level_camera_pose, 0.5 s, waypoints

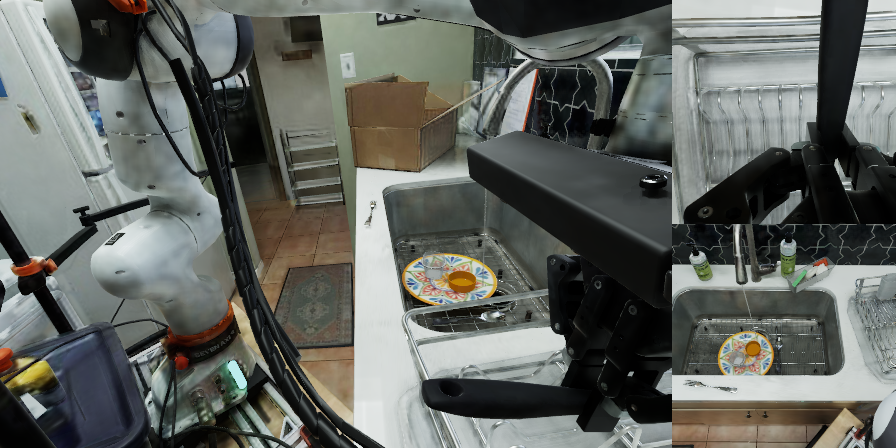R 147 237 155, -19 98 -3, -4 2 100, 17. Camera 659, -6 43 90, 99 14 0
R537559289481598497496502600017

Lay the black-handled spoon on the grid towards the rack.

R544559337490599502519500598000
